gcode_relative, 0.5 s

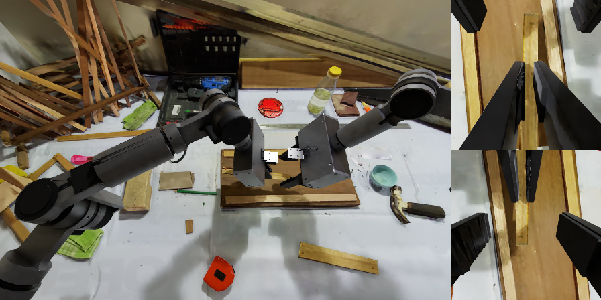R 464 -142 117, 3 38 -93, 100 -10 0, 72. L 467 -90 93, -4 -45 -89, -100 9 0, 9. Camera 243 21 611, 50 1 -87, 1 -100 0

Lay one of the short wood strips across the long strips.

T1 G91 G1 X-2.0 Y-1.1 Z-26.9 A0.0 B0.0 C0.0 S71.9
T2 G91 G1 X0.0 Y0.0 Z0.0 A0.0 B0.0 C0.0 S4.8
